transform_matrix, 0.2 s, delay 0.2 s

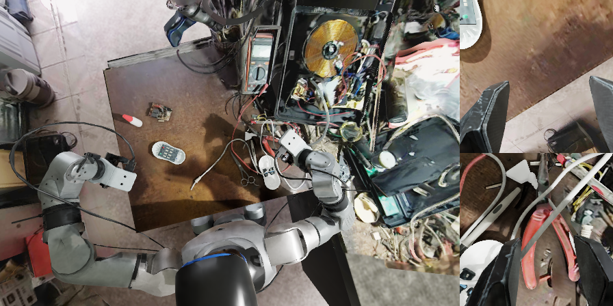R 232 -232 73, 52 36 -77, 57 -82 0, 37. L 272 241 102, -12 -13 -98, -80 60 2, 54. Camera 199 -59 705, 8 -3 -100, -26 -96 1
right matrix: 0.635 0.571 0.520 0.232 0.441 -0.821 0.362 -0.232 0.634 0.000 -0.774 0.073; gripper: 0.037
left matrix: -0.587 -0.801 -0.115 0.272 -0.791 0.598 -0.129 0.241 0.172 0.015 -0.985 0.102; gripper: 0.054

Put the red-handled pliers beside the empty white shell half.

right matrix: 0.655 0.588 0.474 0.242 0.474 -0.809 0.349 -0.228 0.588 -0.004 -0.809 0.069; gripper: 0.036
left matrix: -0.587 -0.801 -0.114 0.272 -0.791 0.598 -0.129 0.241 0.172 0.014 -0.985 0.102
